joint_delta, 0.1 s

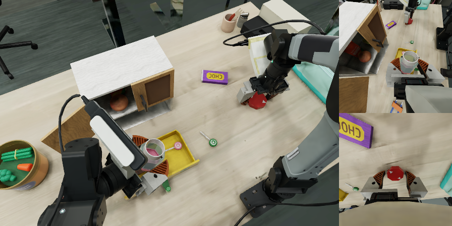R joints -29 102 63 -50 0 -17, 263 -399 15, 0 -1 -100, -20 -98 1, 84. L joints -24 64 34 -19 37 40, 223 27 128, 24 -76 -61, -97 -24 -7, 63. Camera 66 58 659, 41 -21 -89, -46 -89 0

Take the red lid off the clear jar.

R500493499493500500501 L500500500500500500485
